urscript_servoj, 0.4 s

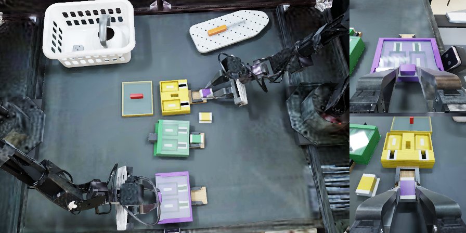R joints -35 8 65 -47 -44 15, 91 -137 34, -5 82 -57, 100 5 -1, 23. L joints -40 21 34 -72 -35 41, -220 38 49, -1 -82 -57, -100 0 2, 25. Camera -279 -7 831, 34 -2 -94, -6 -100 0
servoj([-0.6030, 0.1424, 1.1400, -0.8142, -0.7666, 0.2559]) # right
rq_move(161) # right
servoj([-0.7050, 0.3609, 0.5886, -1.2614, -0.6070, 0.7140]) # left
rq_move(150) # left

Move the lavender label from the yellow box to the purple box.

servoj([-0.5955, -0.0487, 1.2246, -0.8677, -0.6967, 0.3613]) # right
rq_move(255) # right
rq_move(255) # left
